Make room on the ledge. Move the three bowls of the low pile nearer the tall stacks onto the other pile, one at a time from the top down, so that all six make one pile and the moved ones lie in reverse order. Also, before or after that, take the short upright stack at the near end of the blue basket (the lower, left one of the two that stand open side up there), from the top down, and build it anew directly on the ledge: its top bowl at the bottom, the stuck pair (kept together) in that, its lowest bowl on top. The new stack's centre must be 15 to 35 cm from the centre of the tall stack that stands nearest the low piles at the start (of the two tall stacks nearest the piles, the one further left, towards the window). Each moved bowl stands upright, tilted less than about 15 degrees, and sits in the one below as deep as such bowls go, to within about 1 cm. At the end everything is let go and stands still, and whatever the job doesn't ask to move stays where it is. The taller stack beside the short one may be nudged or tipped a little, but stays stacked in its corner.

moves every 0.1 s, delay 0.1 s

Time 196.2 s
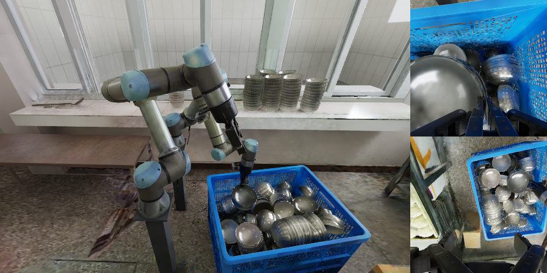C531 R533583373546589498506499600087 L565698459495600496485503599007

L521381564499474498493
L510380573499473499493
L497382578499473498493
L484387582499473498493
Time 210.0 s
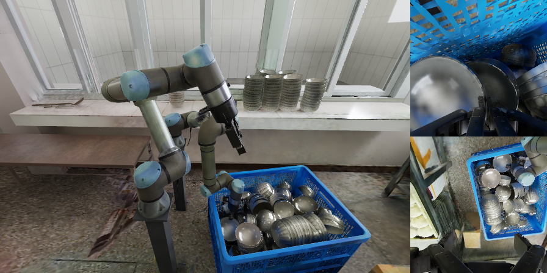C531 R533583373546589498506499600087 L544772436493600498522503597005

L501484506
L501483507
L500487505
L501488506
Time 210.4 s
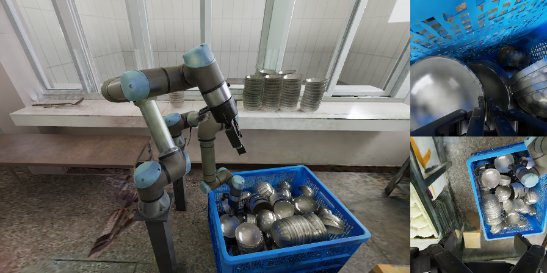C531 R533583373546589498506499600087 L544767438493600498522503597005

L501489508
L502486511
L501486511
L502485510
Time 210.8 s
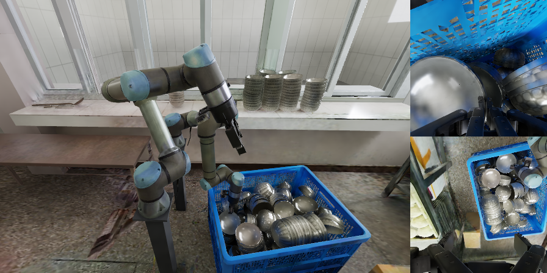C531 R533583373546589498506499600087 L544763442493600498522503597005

L501485510
L502485509
L502486510
L502489507
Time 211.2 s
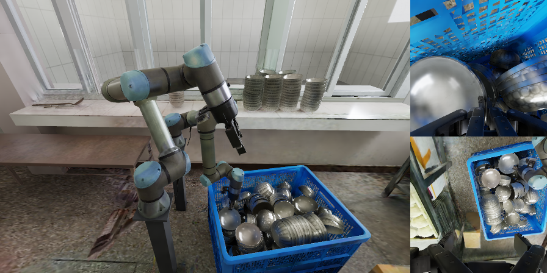C531 R533583373546589498506499600087 L544758445493600498522503597005

L501488507
L500487505
L500484507
L501484506
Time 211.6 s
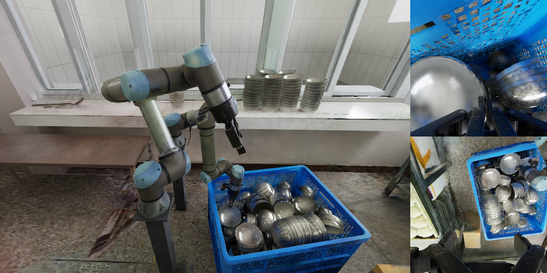C531 R533583373546589498506499600087 L544753447493600498522503597005

L501483507
L501483506
L501483507
L501483506
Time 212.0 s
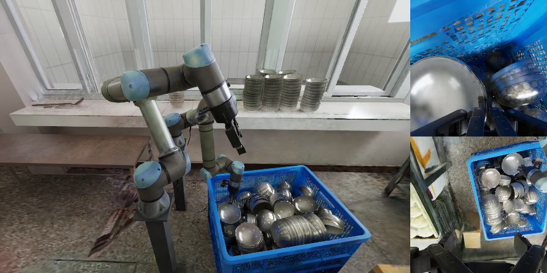C531 R533583373546589498506499600087 L544748449493600498522504597005

L501488505
L501494503
L501499502
hold
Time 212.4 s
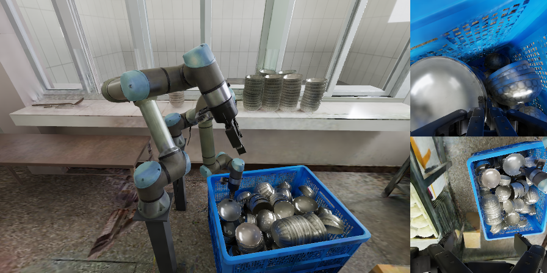C531 R533583373546589498506499600087 L544745450493600498522503597005

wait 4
L503496500500498500496
L512485504500495500496
L524468510500489499496
L537450517500484499496
L546434526500478499496
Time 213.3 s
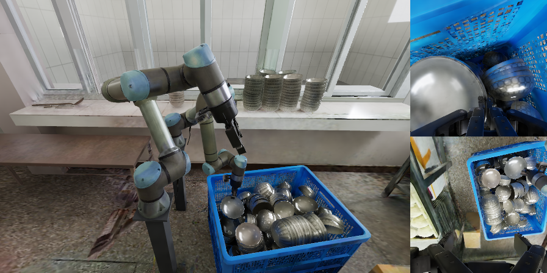C531 R533583373546589498506499600087 L551736454494600497511503599005

L552419538499474499496
L553405552499470498496
L550393566499467497496
L542385580499464497496
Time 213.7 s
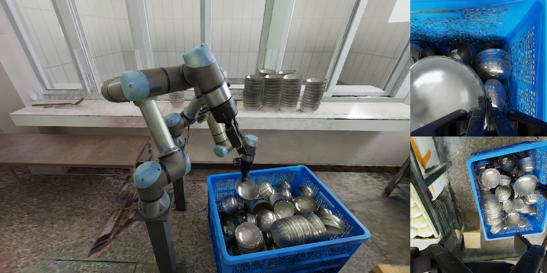C531 R533583373546589498506499600087 L569704471497600495476504597005

L529379592499463498496
L514422562499476499496
L504421566499476499496
L491415577499472498496
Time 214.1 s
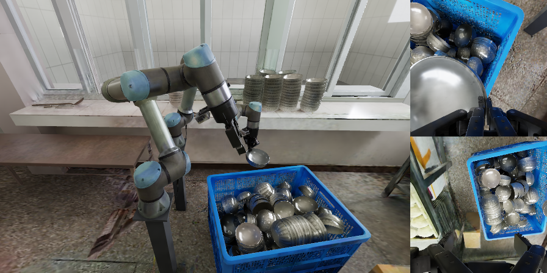C531 R533583373546589498506499600087 L576672496501600494445506583005

L492422570499475498496
L480427568499476498496
L468425572499474499496
L448399596499465498496
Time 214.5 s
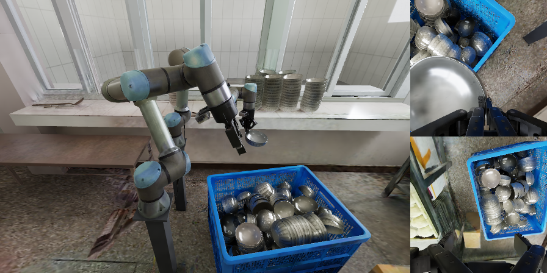C531 R533583373546589498506499600087 L570640525506600494419508558005

L438412584499467498496
L434426571499471498496
L436440557499474498496
L443453544499479498496
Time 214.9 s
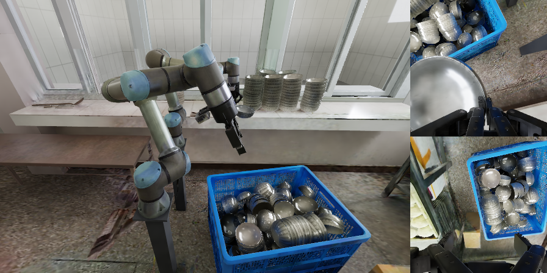C531 R533583373546589498506499600087 L544610554510599496403511521005

L455467531499484498496
L471480518500491499496
L488492507500496500496
L497498501
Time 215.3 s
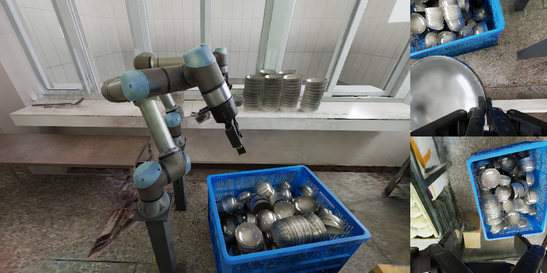C531 R533583373546589498506499600087 L534603560512599497401512510005

hold
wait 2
L503501510500496500496
L507504540500485499496
L508508578501471498496
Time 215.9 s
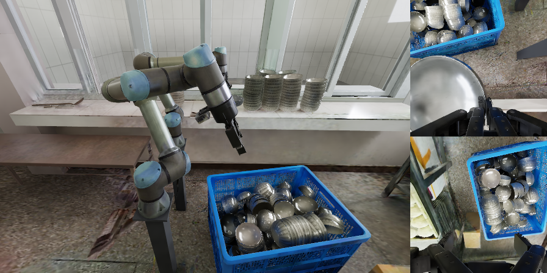C531 R533583373546589498506499600087 L535604564512599498401512504005

L502511605501462498496
L493513605501463498496
L490510578501473499496
L493506539501487500496
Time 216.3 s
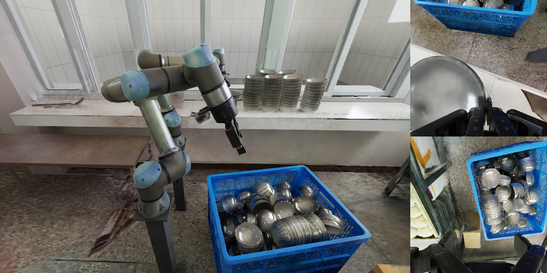C531 R533583373546589498506499600087 L534608599514599505409515462005

L499501511500496500496
hold
hold
hold
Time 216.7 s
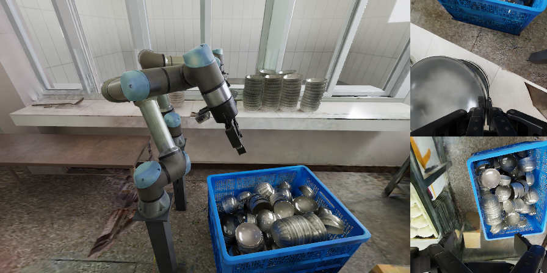C531 R533583373546589498506499600087 L533608602514599505410515459005

hold
L500506500
L500512500
L499517500
L499517500
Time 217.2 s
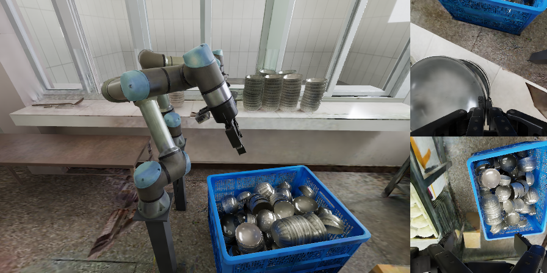C531 R533583373546589498506499600087 L533612602514599505410515459005

L499518500
L499518500
L500518500
L499517499499499500496
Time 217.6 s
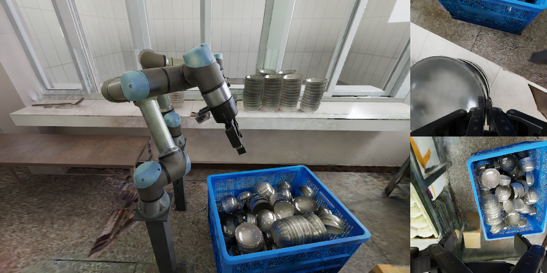C531 R533583373546589498506499600087 L533617602514599505410515458005

L499513499
L499511499
L500509500
L500508500500500500522
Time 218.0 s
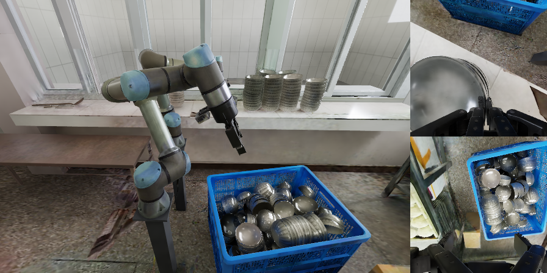C531 R533583373546589498506499600087 L533621602515599505411515458005

L500504500500500500522
L499501500500500500522
L499501500500500500511
hold
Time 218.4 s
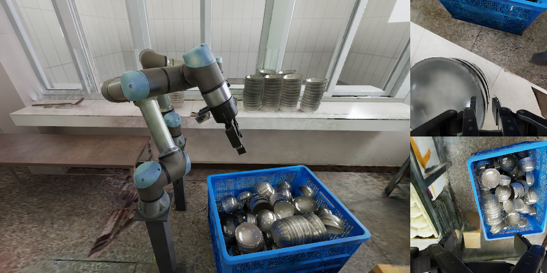C531 R533583373546589498506499600087 L533622602515599505411515458026

hold
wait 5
L499494499500500500540
L498488499500500500540
L498483499500500500540
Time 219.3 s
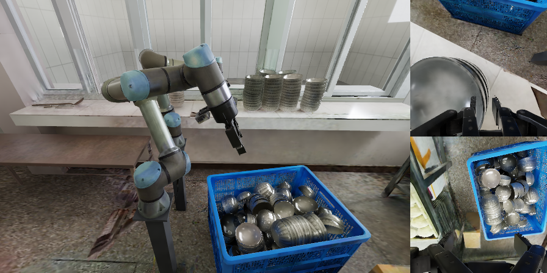C531 R533583373546589498506499600087 L533620602515599505411515458044

L499482500500500500540
L499482500500500500538
L499482500500500500526
L499487499500500500515
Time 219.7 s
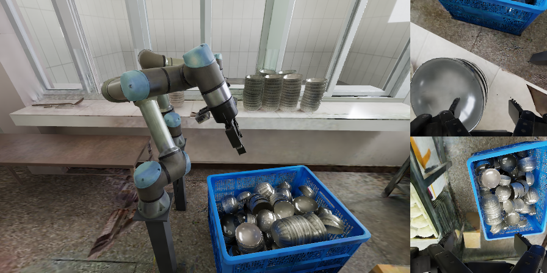C531 R533583373546589498506499600087 L532614602515599505411515458086

L500493500
L500498500
hold
hold
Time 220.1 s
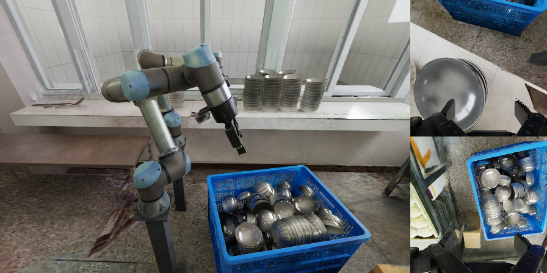C531 R533583373546589498506499600087 L532612602515599505411515458088

hold
L501488495
L502462485
L501438476
L499442477
L498469487
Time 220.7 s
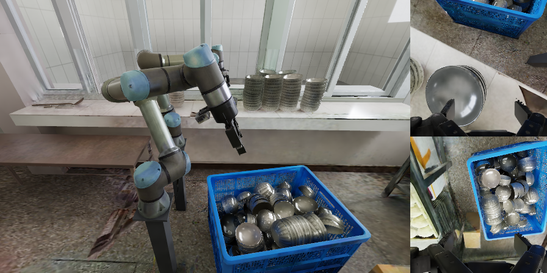C531 R533583373546589498506499600087 L532596595515599505411515458088

L499492496
hold
hold
hold
